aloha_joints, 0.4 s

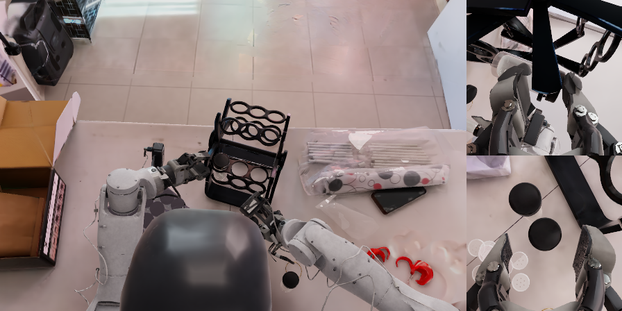R joints -43 -30 25 -115 -31 4 38, 415 -117 135, 46 54 -71, 75 -66 -1, 72. L joints 63 -95 -90 -95 11 43 -57, 537 33 271, 56 -77 -31, 37 -10 92, 32. Camera 18 -44 1241, 49 0 -87, 3 -100 2
[1.101, -1.665, -1.567, -1.655, 0.200, 0.750, -0.989, 0.27, -0.751, -0.515, 0.436, -2.014, -0.534, 0.066, 0.662, 0.60]

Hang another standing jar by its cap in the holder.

[1.101, -1.665, -1.567, -1.655, 0.200, 0.750, -0.989, 0.13, -0.760, -0.557, 0.415, -1.962, -0.568, 0.062, 0.638, 0.54]
